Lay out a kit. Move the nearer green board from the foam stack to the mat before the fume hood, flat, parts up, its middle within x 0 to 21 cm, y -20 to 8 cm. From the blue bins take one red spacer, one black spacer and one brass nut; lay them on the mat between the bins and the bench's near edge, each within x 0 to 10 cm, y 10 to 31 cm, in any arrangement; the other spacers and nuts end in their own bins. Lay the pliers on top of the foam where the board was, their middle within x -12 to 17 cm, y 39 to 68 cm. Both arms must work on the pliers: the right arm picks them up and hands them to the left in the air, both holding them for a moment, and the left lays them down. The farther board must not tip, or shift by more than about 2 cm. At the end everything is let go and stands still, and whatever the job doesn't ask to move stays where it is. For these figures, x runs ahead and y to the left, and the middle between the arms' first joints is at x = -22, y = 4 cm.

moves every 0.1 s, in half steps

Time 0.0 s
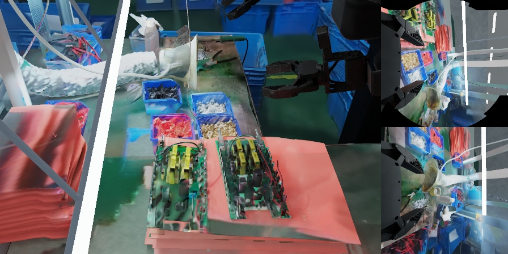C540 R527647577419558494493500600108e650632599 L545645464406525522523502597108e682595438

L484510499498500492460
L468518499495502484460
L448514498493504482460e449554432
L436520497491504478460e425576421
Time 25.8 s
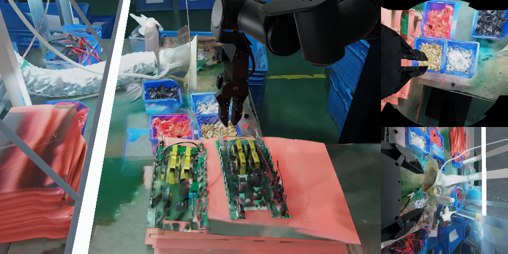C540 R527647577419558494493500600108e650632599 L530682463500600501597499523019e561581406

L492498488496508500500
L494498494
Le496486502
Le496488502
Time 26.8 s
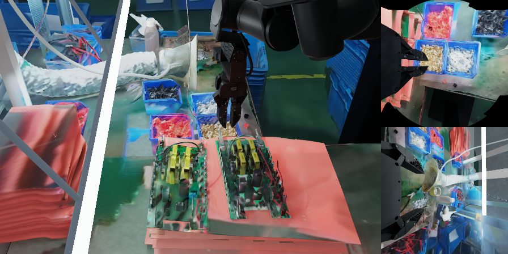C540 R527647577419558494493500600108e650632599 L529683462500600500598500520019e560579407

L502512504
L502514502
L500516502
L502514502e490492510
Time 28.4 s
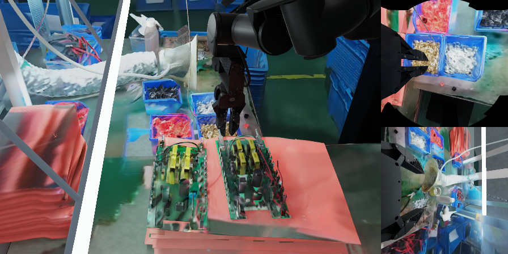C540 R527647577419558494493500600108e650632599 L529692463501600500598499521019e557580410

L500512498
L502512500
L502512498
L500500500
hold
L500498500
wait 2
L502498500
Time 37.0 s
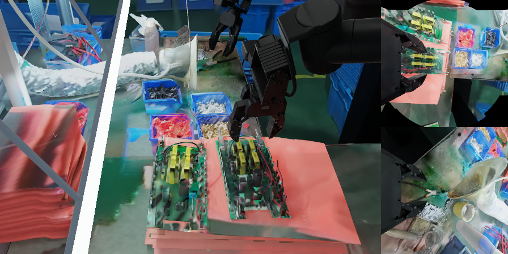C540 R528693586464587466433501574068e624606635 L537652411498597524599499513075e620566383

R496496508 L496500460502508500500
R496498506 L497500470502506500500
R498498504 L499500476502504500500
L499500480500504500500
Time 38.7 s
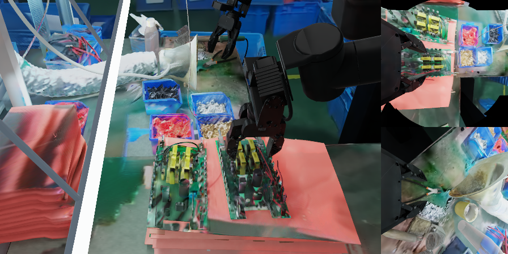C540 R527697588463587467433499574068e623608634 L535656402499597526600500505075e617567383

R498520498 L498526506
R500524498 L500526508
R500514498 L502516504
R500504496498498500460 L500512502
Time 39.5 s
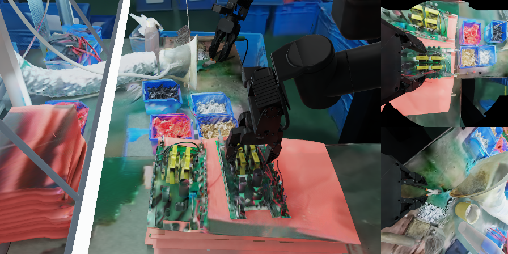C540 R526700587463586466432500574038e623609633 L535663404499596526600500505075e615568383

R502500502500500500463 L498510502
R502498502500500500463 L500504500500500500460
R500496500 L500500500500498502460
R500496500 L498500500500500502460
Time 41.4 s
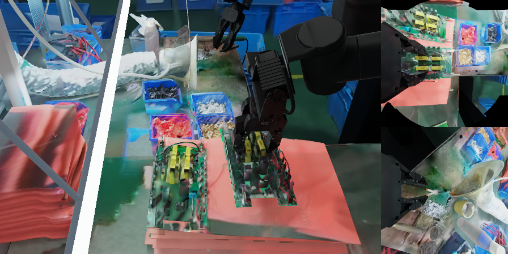C540 R531688591463586465431500573038e626598639 L537653405500597526600498506056e619566383

R523444523502484498490 L494450548
R519442521502476500490 L495474566
R521446517502468500490 L493490568
R521448519502464498490 L495498574
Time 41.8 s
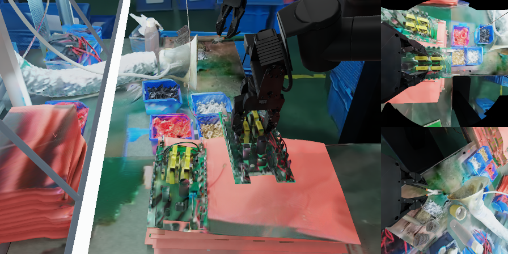C540 R534676594471586459418500557038e627583644 L537649417500597526600499506056e618566383

R523448519502464498490 L493496574e472496499
R517444521502466500490 L493496572e468496499
R515442517500468500490 L497500570
R513444519500468500490 L497502572
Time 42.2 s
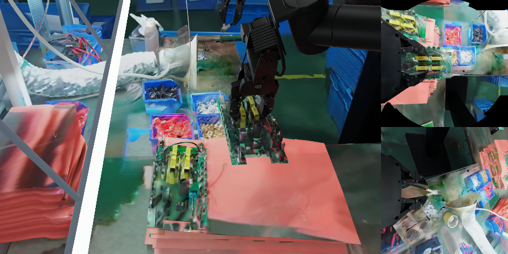C540 R539664597484587453406500533038e630581644 L537650432499597526600499506056e612566383

R513444519500468500490 L495500574
R509456516500476500490 L495498574
R503468514500484500490 L495496574
R504486510500492500490 L493498572
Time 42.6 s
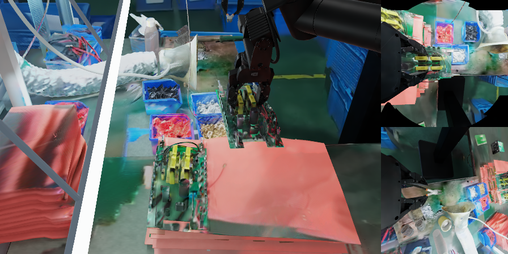C540 R541656599492587451401501517038e631580644 L537651446500597526600499506056e602570384

R498496506 L493498572
L493496572
L493496574
L493498574
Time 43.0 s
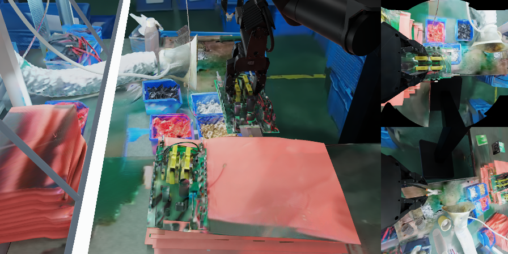C540 R540655599492587451401500516038e631580644 L537652460500597526600499506056e589574387

L493500574
L491500572e428542537
L493502572e430546543
L497508576
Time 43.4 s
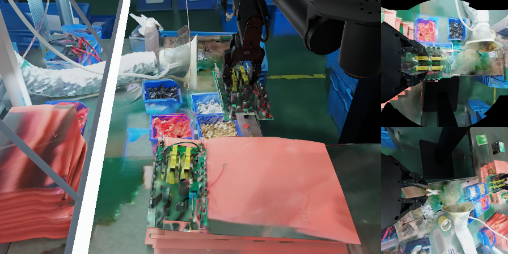C540 R540655599492587451401500516038e631580644 L536654475499597525600499506056e575582395

L497508574
L493508572
L495510572
L495514570
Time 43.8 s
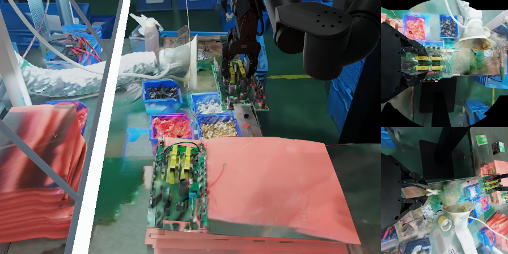C540 R540655599492587451401501516038e631580644 L536657489499597526600499505056e563590407

L493514570
L487512568e446488560
L487514568e451494562
L489518566
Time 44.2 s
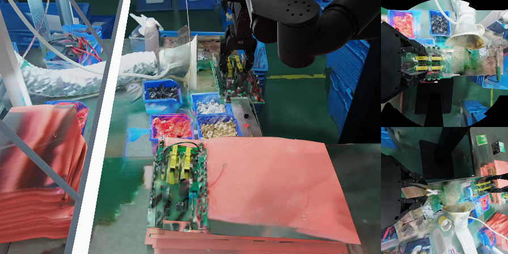C540 R540655599492587451401501516038e631580644 L535661503499597526600500505056e554590419

L491520566
L497522568e469510565
L495522568e471504563
L493522566
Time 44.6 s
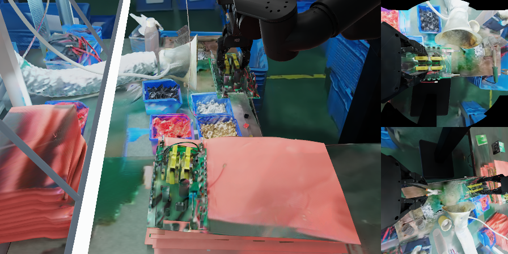C540 R540655599492587451401501516038e631580644 L535666516499597526600500505056e548593431

L493522566
L497524566
L497524566e479492563
L497522568e479482563
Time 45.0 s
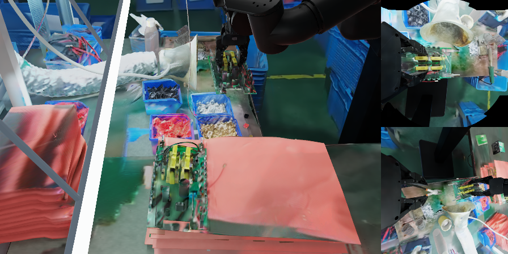C540 R540655599492587451401501516038e631580644 L535672530499596526600499505056e545596444

L489520564
L491520566
L495522568
L497526566e491484566
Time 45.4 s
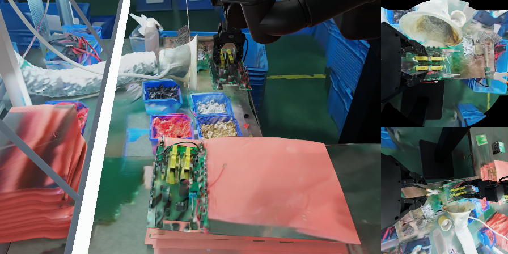C540 R540655599492587451401501516038e631580644 L534677543499597526600499505056e544595456

L498530562e493478564
L488542542
L491548528
L499536514
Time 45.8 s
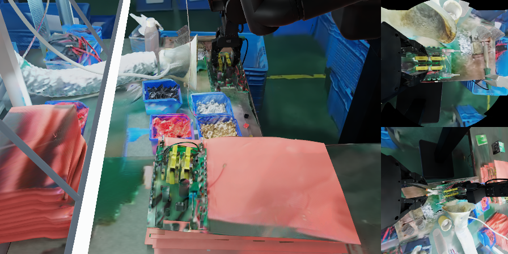C540 R540655599492587451401501516038e631580644 L533686551499597526600500505056e544595465

L502528508
L498528508
L500528506
L500522506
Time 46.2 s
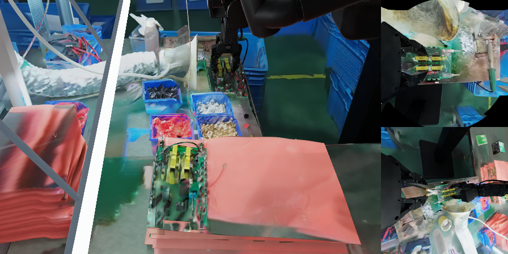C540 R540655599492587451401501516038e631580644 L533692551499597526600500505056e545597467

L500514504
L500510504
L500510506
L500510506
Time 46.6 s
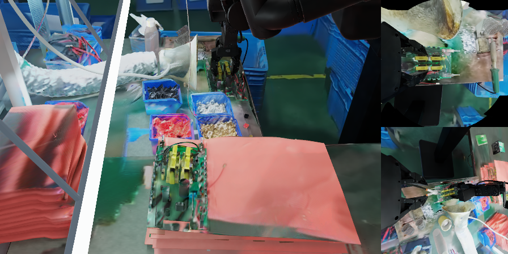C540 R540655599492587451401501516038e631580644 L533695551499597526600500505056e545598467

L500510504
L500510504
L500508504
L500502504
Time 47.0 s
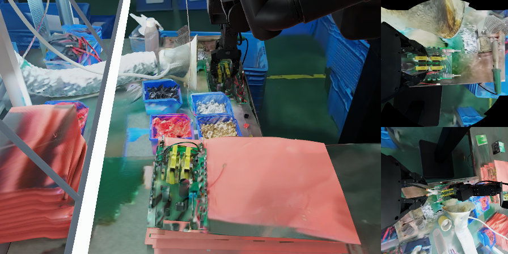C540 R540655599492587451401501516038e631580644 L533697551499597526600500506056e546599467

hold
hold
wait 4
L498500502498502500518
L498500502498500500518
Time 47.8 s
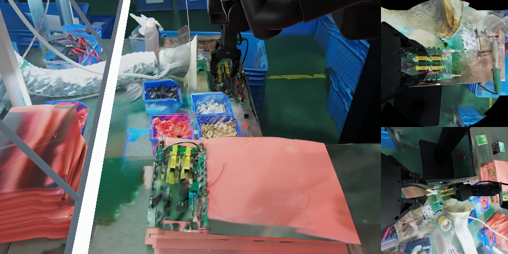C540 R540655599492587451401501516038e631580644 L533697552499597526600500505062e546599468

L498500500500500500516
L500500498500500500507
hold
hold
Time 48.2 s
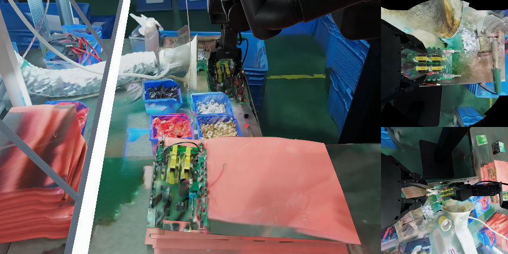C540 R540655599492587451401501516038e630580644 L533697552499597526600500505073e545599468

hold
hold
R499502480 L500480494
R498502460 L500460490
R498502446 L493440486
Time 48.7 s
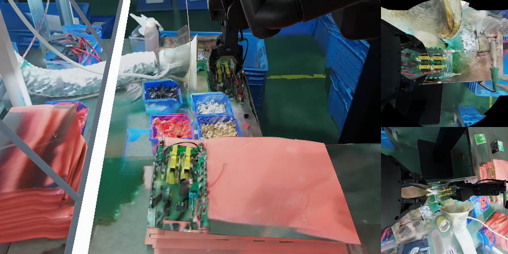C540 R540656594492587451402501517038e629579644 L534692550499597525600499505073e545597466

R498502444 L495432482504500500500
R500502456 L493444484
R500502456 L493448474510504502473
R496504450 L497444464518508501473
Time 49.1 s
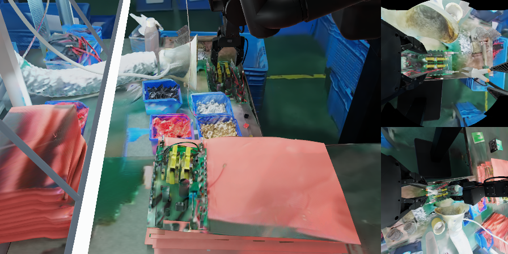C540 R539656585492586450402501518038e623575645 L534680546501595531600499503060e543593456

R500502456 L495452464516506501479
R500502458 L496454462518508501492
R498504450 L500448458524510499500
R500502456 L496458452520506501500
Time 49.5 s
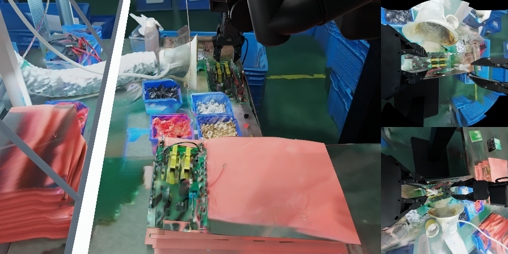C540 R538657575491586450402500517038e615568645 L533670538503589545600498497046e545588436

R502504458 L502458454520508501500
R502506452500498500490 L504454452522510499500
R504506456 L498460454520508499500
R502504454 L500458456520508499500
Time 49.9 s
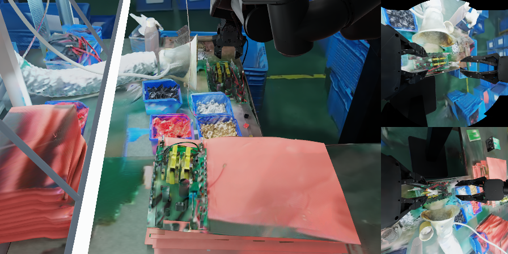C540 R538657566491586450402500518038e606562643 L534661529508581558599498490046e552584418

R500504448 L502454450522508499500
R502504456 L500462456518506501500
R502504450 L501470464514506501500
R499504436 L501470470516506499500
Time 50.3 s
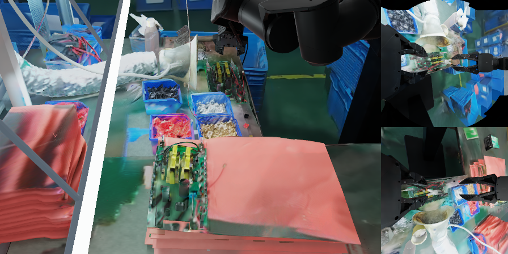C540 R537658556491586450402500518038e596557640 L534653521511573568599500484046e561581406

R501506430498498500490 L499484480510502500500e529506475
R501506432 L498500490
R502504458
R499502464
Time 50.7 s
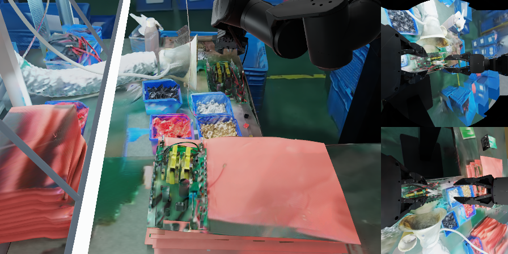C540 R537659546492586449402501518038e585554634 L534652519512571570599500483046e564582403

R498504462
R500504462
R499504470
R499502474
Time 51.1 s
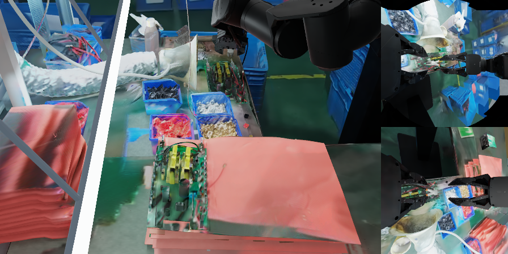C540 R537659539492586450402501518038e579554630 L534652519511571570599500483046e564582403

R499500478
R501500482
R499502482
R499502482
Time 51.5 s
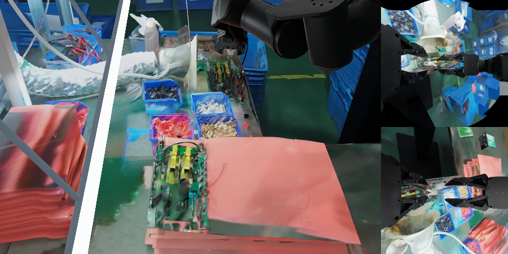C540 R537660536492586450402501517038e577553628 L534652519511571570599500483046e564582403

R499500484
R501500486
R500500490
R500500494
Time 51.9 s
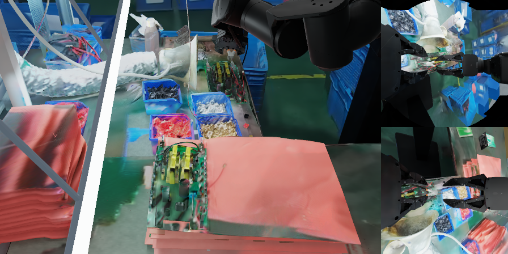C540 R537660534492586450402501517038e575553627 L534652519511571570599500483046e564582403

R500500496
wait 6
L504510508500498500500
L505520516
L509526520498498498500
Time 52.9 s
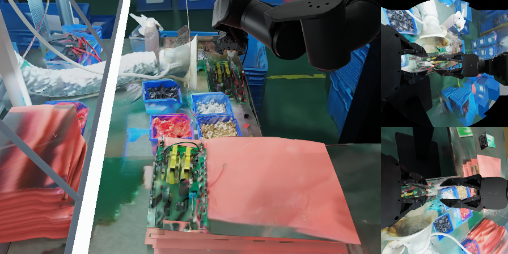C540 R537660534492586449401501517038e575553627 L534654521511571570599501485046e563583404

L505526516498496498500
L505520514
L504516510
L504514508500498498500
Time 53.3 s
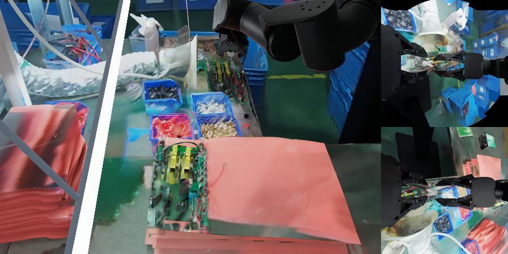C540 R537660534492586449401501517038e575553627 L535657524510571570599500486046e562585406

L504514508
L504514508500498500500
L504514510
L504512508
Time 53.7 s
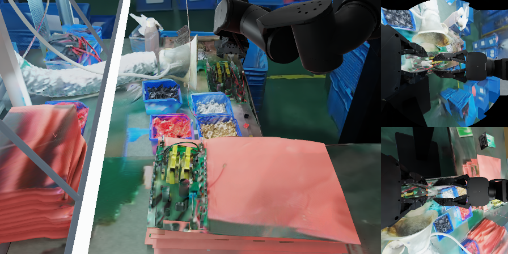C540 R537660534492586449401501517038e575553627 L535660526509571570599500487046e561587407

L502508504498498500460
L500504500498498500460
L502502502500500498464
L500500502500500500478
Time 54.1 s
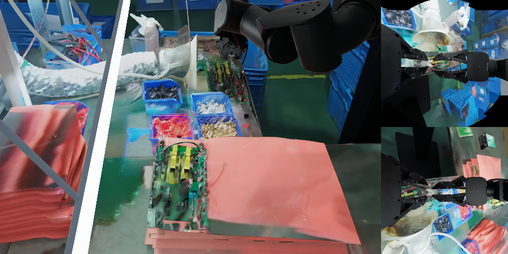C540 R537660534492586449401500517038e575553627 L536660526509571570599500488022e561587408

L500500502500500500478
L500500502500500500478
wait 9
R500500498500500502524
R500500498500500502524
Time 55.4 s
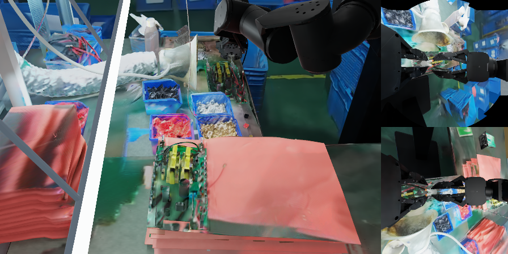C540 R536659533491586449401500517046e575553627 L536661526509571570599499488021e561587408

R502500502500498500521
R498502506502500500509
R496502506
R498502504
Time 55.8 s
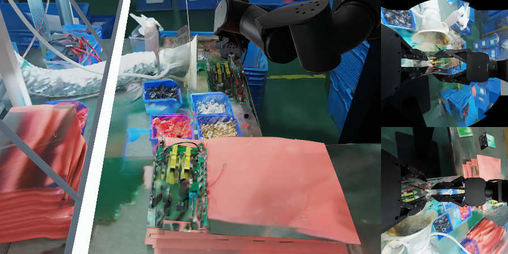C540 R537659534491586449401500517061e575553627 L536660526509571570599500488021e561587408

hold
hold
R502484510
R503468520
R503456532498502500500 L501498478500496500490
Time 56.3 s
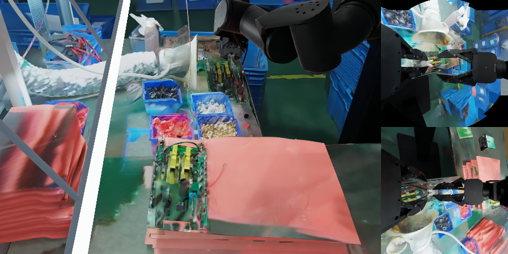C540 R537655537492586450401500517061e579552630 L536660525509571570599500488021e562587407

R504454542498506500500 L502496458500492500490
R502464552498512502500 L502496440500490500490
R504472556496516504500 L505494434502490500490
R508480558494518502500 L505496430500488500490
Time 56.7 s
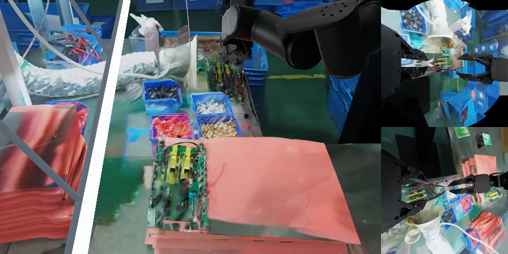C540 R538649548486585449403500525061e594554638 L535659513503571571600500496021e571584398

R508480558494520502500 L507496430500488498490
R506482560496520502500 L507494432500488500490
R506480558494518502500 L505496430500488500490
R504480556494518502500 L507496432500490498490
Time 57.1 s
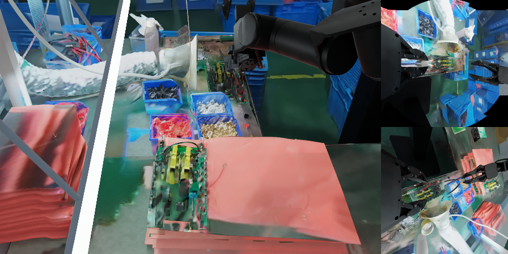C540 R540646561479584450408500538061e613566645 L536657499497570571600500504021e584579390

R504480556494520502500 L507496430500488498490
R502480548494518504500 L507496430500488500490
R500480542494516504500 L507498430500488500490
R501488522496508502500 L507498430500488498490
